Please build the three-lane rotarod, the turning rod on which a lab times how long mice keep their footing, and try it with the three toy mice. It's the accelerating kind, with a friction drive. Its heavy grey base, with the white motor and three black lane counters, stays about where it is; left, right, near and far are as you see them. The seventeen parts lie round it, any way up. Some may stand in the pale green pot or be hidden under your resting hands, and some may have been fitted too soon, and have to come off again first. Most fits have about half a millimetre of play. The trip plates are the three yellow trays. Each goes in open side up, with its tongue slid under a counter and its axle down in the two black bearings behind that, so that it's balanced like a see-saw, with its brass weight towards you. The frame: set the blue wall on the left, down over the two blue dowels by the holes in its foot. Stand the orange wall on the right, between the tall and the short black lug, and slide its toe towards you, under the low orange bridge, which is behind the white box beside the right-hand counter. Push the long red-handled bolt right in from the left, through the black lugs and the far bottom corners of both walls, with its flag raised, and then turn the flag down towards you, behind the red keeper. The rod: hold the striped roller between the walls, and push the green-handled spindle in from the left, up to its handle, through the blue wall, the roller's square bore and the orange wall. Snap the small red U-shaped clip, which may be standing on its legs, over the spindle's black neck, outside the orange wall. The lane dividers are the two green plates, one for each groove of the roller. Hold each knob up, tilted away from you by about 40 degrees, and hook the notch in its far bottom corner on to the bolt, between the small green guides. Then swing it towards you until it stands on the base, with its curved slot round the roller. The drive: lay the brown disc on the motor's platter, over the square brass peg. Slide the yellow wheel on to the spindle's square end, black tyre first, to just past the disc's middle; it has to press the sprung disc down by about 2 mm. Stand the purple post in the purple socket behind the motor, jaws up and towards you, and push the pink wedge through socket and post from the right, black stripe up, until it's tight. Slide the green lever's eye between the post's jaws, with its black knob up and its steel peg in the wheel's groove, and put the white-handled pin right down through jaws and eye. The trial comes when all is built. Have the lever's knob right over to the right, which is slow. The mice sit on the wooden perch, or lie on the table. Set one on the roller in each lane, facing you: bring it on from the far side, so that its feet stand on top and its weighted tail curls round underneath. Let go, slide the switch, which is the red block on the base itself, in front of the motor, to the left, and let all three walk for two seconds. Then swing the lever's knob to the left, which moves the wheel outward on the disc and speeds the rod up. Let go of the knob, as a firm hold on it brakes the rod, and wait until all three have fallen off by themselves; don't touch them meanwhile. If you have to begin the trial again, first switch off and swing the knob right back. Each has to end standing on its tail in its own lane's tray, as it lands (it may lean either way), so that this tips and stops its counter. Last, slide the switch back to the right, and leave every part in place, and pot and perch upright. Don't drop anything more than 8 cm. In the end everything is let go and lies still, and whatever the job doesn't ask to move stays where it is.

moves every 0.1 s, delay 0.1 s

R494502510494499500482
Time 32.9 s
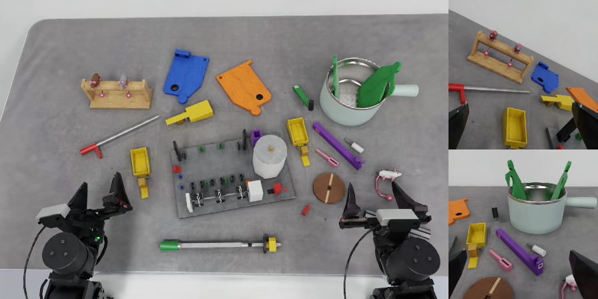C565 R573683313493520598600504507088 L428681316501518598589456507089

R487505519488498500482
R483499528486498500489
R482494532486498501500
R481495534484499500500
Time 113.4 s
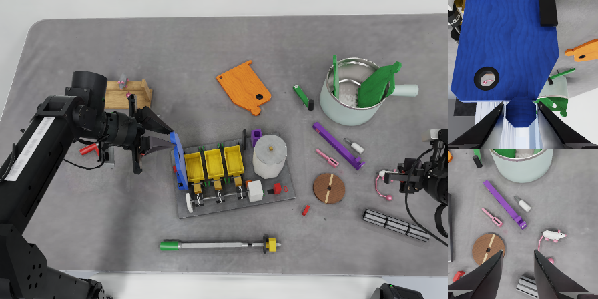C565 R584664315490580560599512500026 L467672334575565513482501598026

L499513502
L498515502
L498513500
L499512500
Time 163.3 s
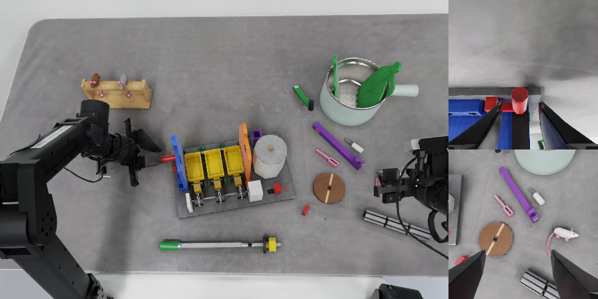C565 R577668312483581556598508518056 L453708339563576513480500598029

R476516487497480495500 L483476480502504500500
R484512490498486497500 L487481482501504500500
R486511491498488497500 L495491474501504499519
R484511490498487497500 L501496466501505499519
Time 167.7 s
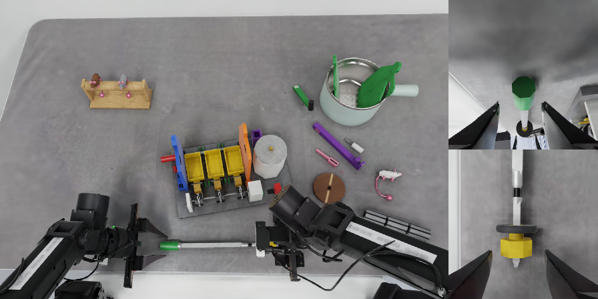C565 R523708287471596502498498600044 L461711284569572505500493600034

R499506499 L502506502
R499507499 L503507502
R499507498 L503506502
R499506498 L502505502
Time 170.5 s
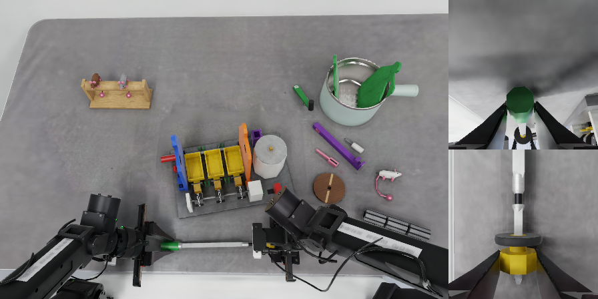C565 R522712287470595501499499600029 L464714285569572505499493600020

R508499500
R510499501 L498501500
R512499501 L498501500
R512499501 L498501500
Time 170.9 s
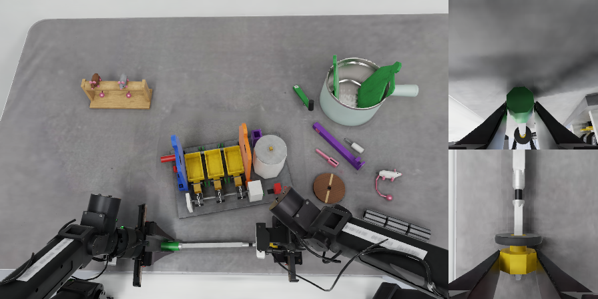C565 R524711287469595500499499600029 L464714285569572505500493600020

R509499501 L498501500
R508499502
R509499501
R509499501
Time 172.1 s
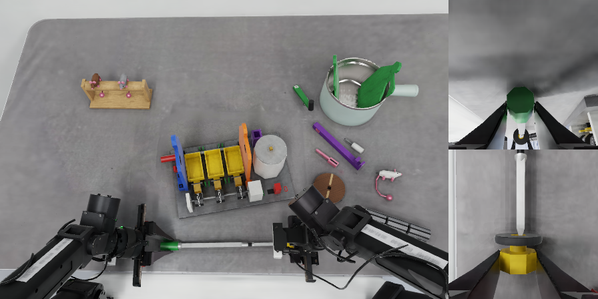C565 R532711287470595500499500600029 L463714285569573506499494600020

R508498502
R504498502
R502498502
R501498502
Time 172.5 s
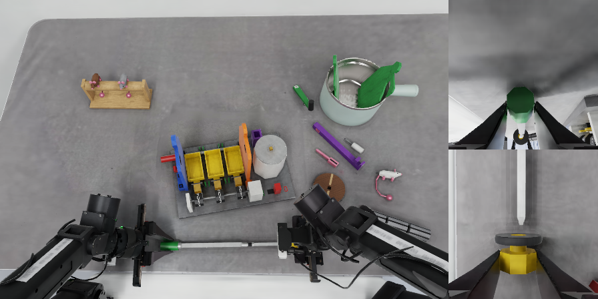C565 R534711287470596500499500600029 L463714285569573506499494600020

R500498502
R500498502
R500498502
R500498502
R500499502
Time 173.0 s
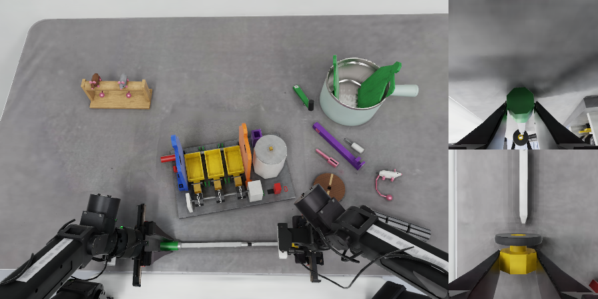C565 R534711287470595500499500600029 L463714285568573506498493600020

hold
R500499502
hold
hold
hold
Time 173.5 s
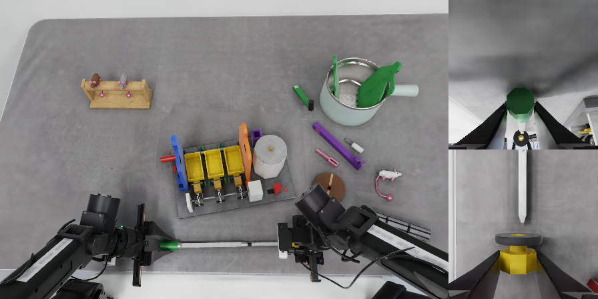C565 R534711287470596500499499600029 L463714285568573506498493600020

hold
R501501500500500508490
R501502500500500516490
R500503499499499521490
R497502499499498523490
R496501499500497516490
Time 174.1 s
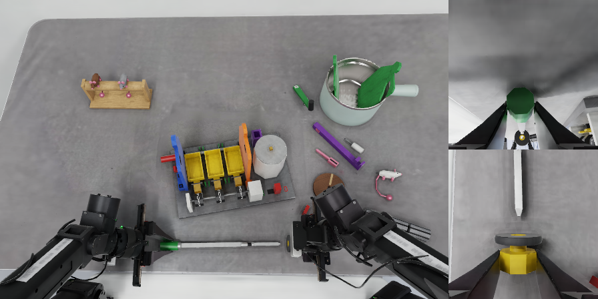C565 R536712288454589501501500600029 L463714285568573506498493600020

R496501499500497508490
R497501498500498503516
R498501497499499501516
R498501497499499501514
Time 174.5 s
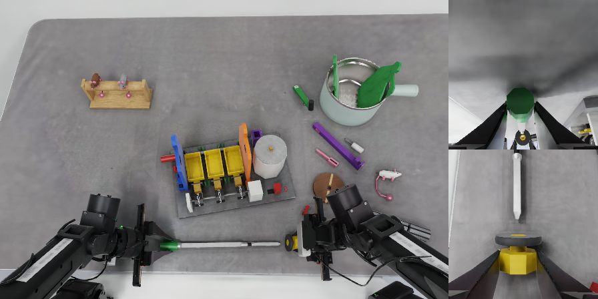C565 R535713288446584501500499600035 L463714285568573506498493600020

R498500497
R499500498
R499500498
R499501498
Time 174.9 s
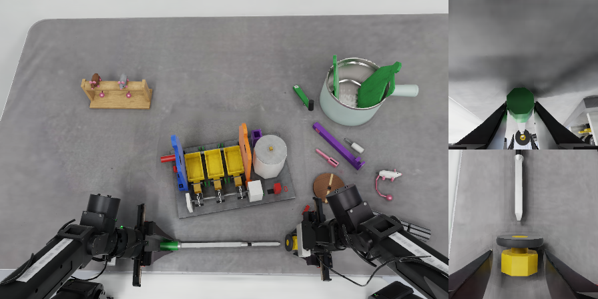C565 R535713288445584500499499600043 L463714285568573506498493600020

hold
hold
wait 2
R504494500 L500493500
R508487500 L500487500
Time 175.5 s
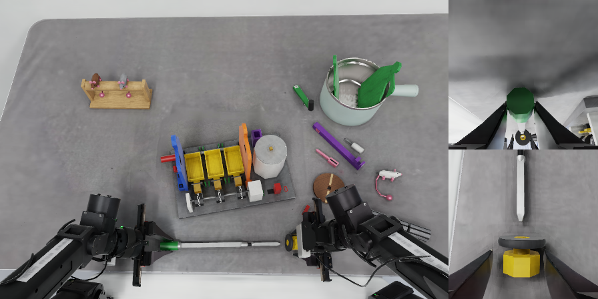C565 R535713288445584500499500600043 L463714285568573506498493600020

R511483499 L502482500
R512483498 L505479500500501497490
R522479499499502497500 L498468503500501496490
R532474501499505496500 L490458506500501496490
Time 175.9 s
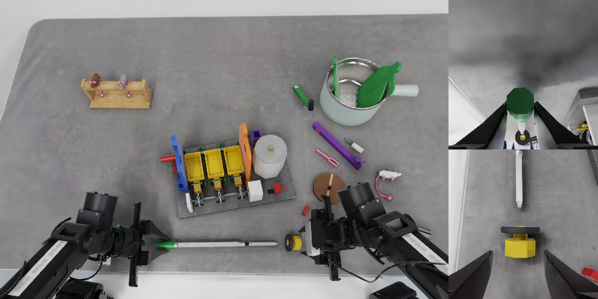C565 R539707288445584501500499600043 L461710285565576506498493600020

R538480502499506495517 L482462507500502495490
R539489501498505494517 L478470506500502494490
R539493501498504495510 L475475506500503495490
R525496500499501496500 L488481505502503495490
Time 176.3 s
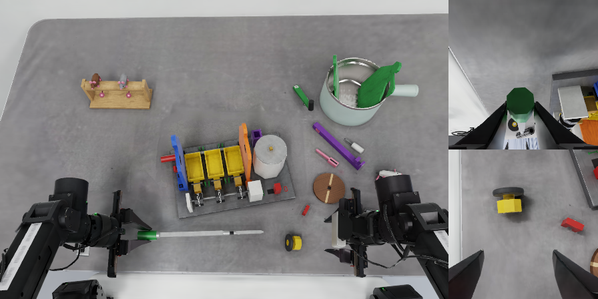C565 R553700290449586505511500599059 L451699289564576506497495600020

R525499500499501496500 L487484506503502495490
R532501503499503495500 L478485509503501495490
R539502505499505494500 L471483513504500496490
R525502502499502496500 L484487508504501497490
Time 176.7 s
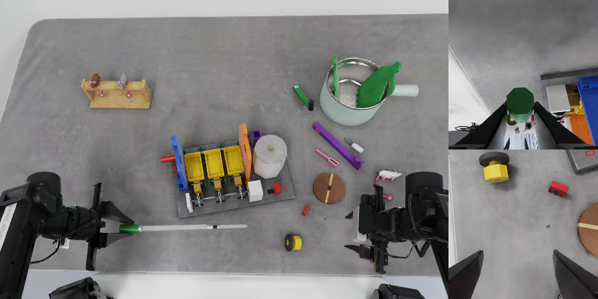C565 R564699292454588508517500599059 L442695291565576506497494600020

R525503502499502496500 L484488508506500497490
R531504503498503496500 L476487511509498497490
R539505505498504495500 L468487515511497498490
R525503501498502496500 L482489511509499497490
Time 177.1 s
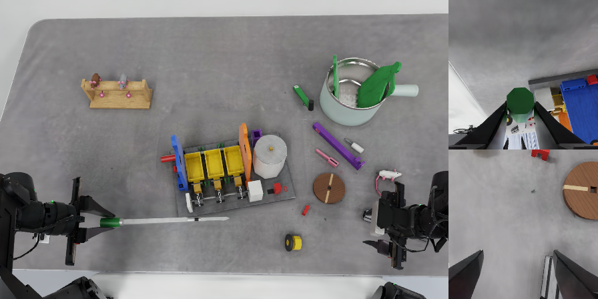C565 R575701295458590510523500597059 L432693294565575512496488599020

R524503501499502496500 L483490511509499497490
R531504503498504496500 L476488513510497497490
R539505505498505495500 L468487517512496498490
R535504505498504495500 L468487518513497498490
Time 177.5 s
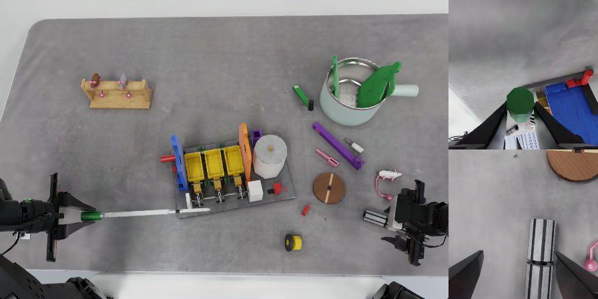C565 R586702297462592511528500596059 L421692298563575520494480598020

R531502503498504495500 L469487519513497497490
R528501502498504496500 L469487519514496497490
R517501500498502498500 L469486520514496498490
R507501498 L472485520513496498490
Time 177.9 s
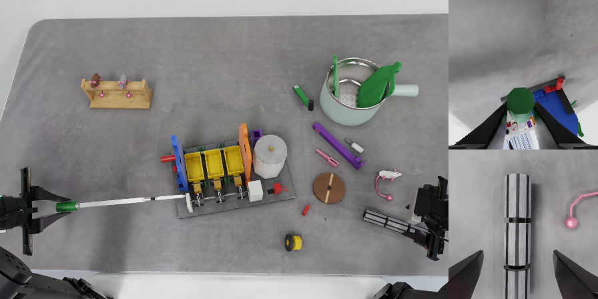C565 R598703299467594513534499594059 L408690302562572530491468594020

R501500497 L477485520512497497490
R500500496 L482486517510497497490
R500500496 L491489513508497497490
R500500496 L499488515508497497490
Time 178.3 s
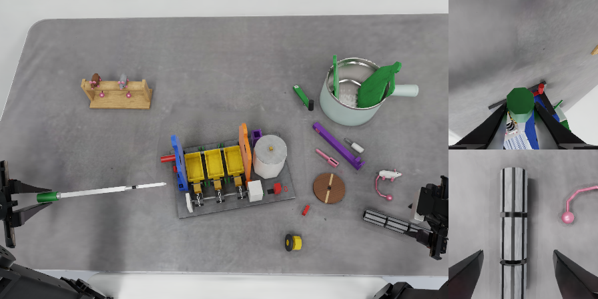C565 R598703299468594513534499594059 L399688307560570538490459591020

R500500497 L503487518509497497490
R500500498 L503486519509497497490
L502487518508496497490
L502488516508496497490
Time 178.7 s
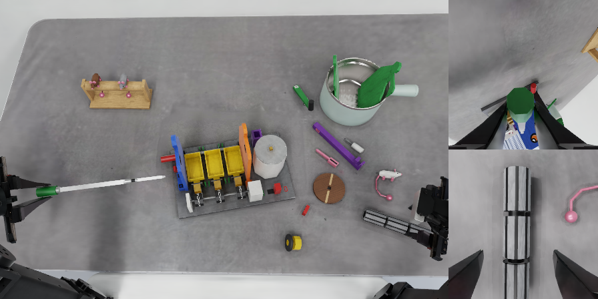C565 R598703298468594511534500594059 L399687310560568542489455589020

L504489513507497497490
L508490511505498497490
L510490510504498497490
L508490509504498496490
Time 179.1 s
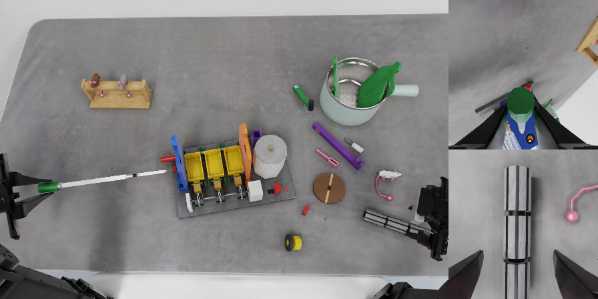C565 R598703298468594511534500594059 L400686312559567544488453588020

L505491508505498496490
L503491508505498496490
L503491508505498497490
L502491508505498497490
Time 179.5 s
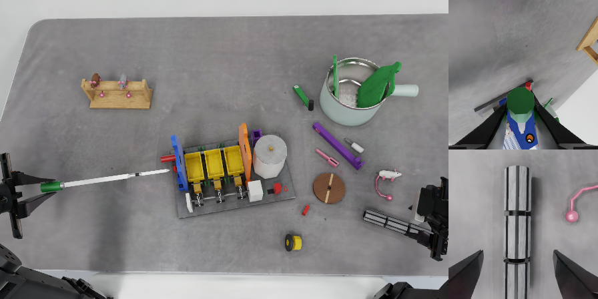C565 R598703298468594511534500594059 L401686312559567544488453588020

L502491508505498497490
L502493506503499498490
L501495504
L500497502
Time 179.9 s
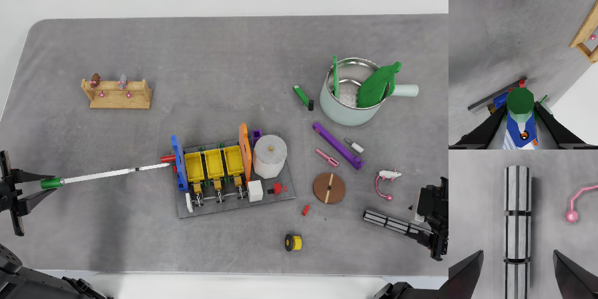C565 R598703298468594511534500594059 L401684314560565547486451586020

hold
hold
hold
R497508500500500500484
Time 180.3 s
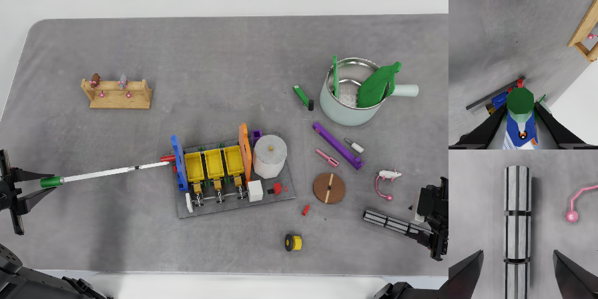C565 R598703298468594511534500594059 L401684314560564548485450586020

R494515501500500500484
R495514501500500500490
R497512503
R497511503
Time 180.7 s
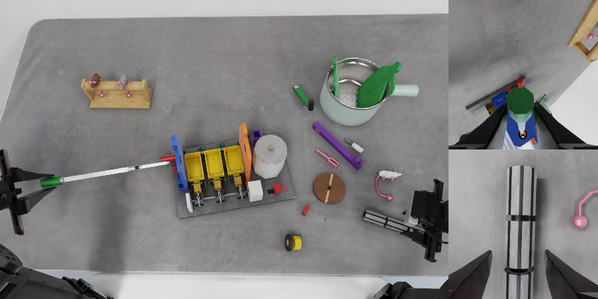C565 R597707298467594511533501595044 L401684314560564548485450586020

R496511502
R497507502
R498506502
R497507502
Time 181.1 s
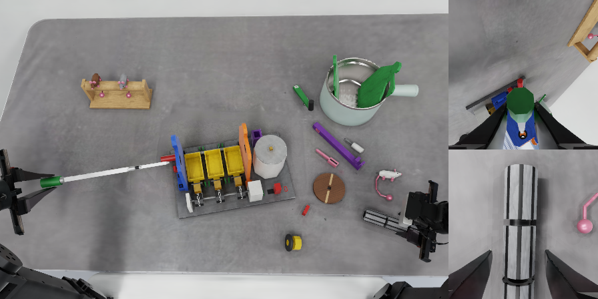C565 R596710299468594511533500595044 L401684314560564548485450586020

R497506502
R498505502
R498505502
R497505501
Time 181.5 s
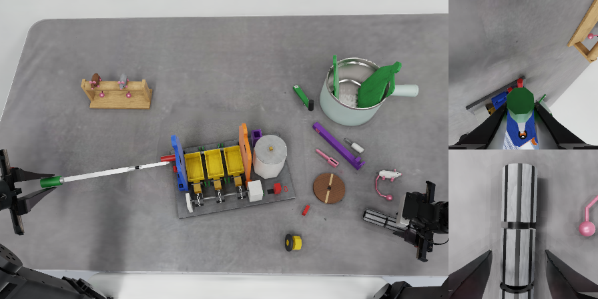C565 R596712299468594511533500595044 L401684314560564548485450586020

R497504501
R498503501
R499502501
R499501501500501500460
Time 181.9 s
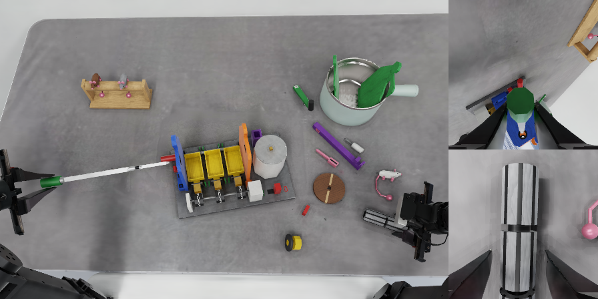C565 R595713299468594511533500595044 L401684314560564548485450586020

R499501501500501500460
R499501501500501500470
R499500501500500500472
R499500501500500500472
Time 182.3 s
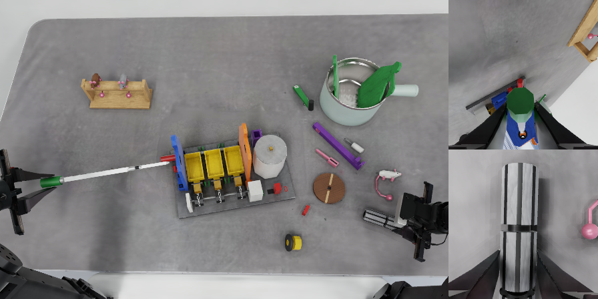C565 R595713299468594511533501594030 L401684314560564548485450586020

R500500501500500500472
R500500501
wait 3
R500490500
R500480500
R489466502502497500490
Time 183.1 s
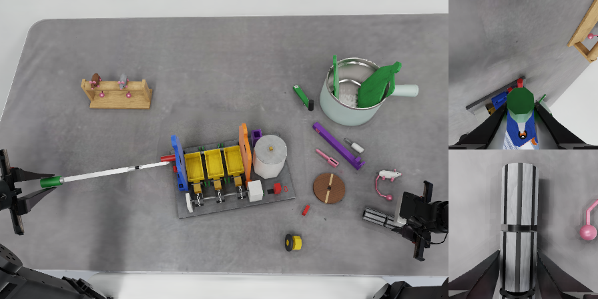C565 R595712300468594511533500594030 L401684314560564548485450586020

R479460503503495500490
R463460506505494500490
R453463508505493501490
R455470509505495501490
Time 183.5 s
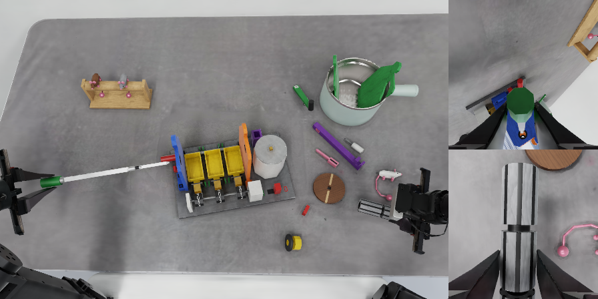C565 R586698302470594514525493596030 L401684314560564548485450586020

R462476509504497501490
R466479508504498501490
R479486506503499500490
R479486507503498499490
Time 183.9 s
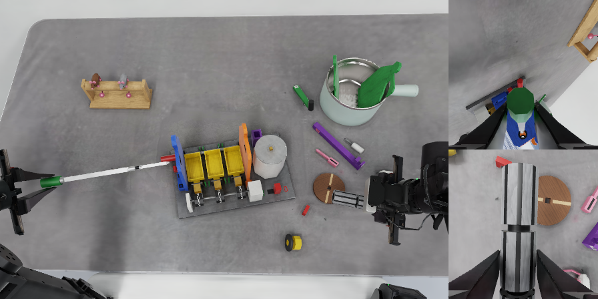C565 R571690306468593517519488598030 L401684314560564548485450586020

R474485509504497499490
R467481511506496499490
R479486508504499499490
R480486509504499499490
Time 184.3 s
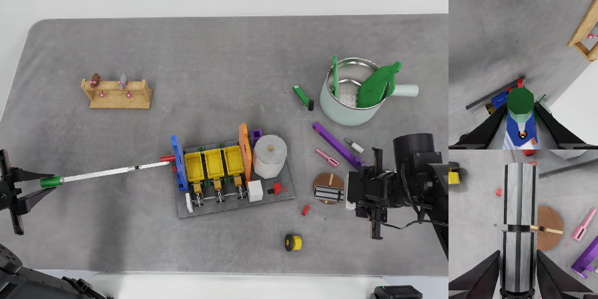C565 R561685308468593519513485598030 L401684314560564548485450586020

R474485511505498499490
R466482513506496500490
R478487510505499500490
R479487511505499499490
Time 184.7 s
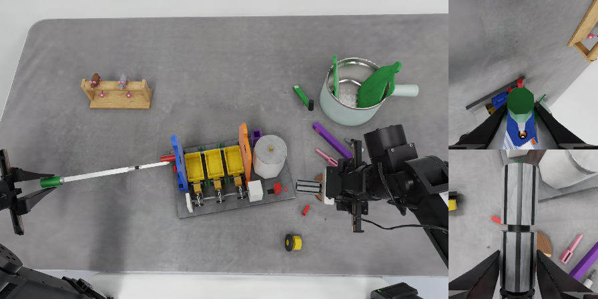C565 R550681311468592521508481598030 L401684314560564548485450586020

R474485512505498499490
R466482514507496500490
R478487511505498500490
R478487511505498500490
